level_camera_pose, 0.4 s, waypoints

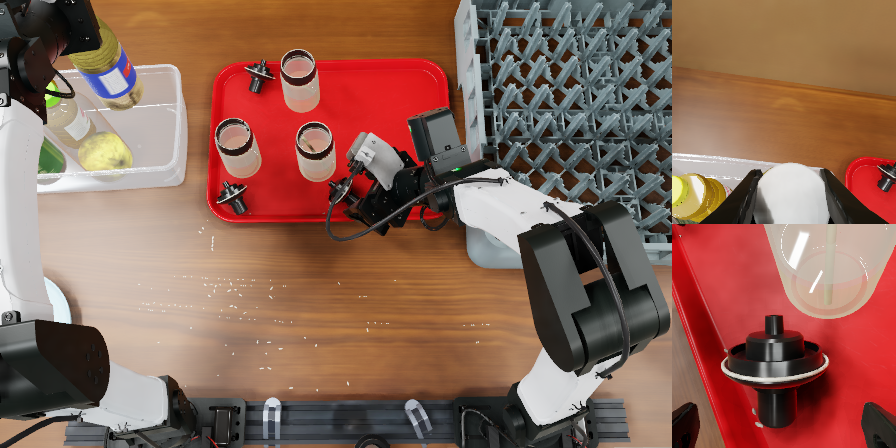R 27 846 326, -66 73 19, 45 17 88, 79. L -332 556 457, -14 60 79, 98 -1 18, 29. Camera 889, -2 95 31, 100 2 0
R507712332434573519545517588079 L417639364486560579598499518029

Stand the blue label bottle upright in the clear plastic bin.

R500714333433572519542516589078 L417664363486562578598500518000
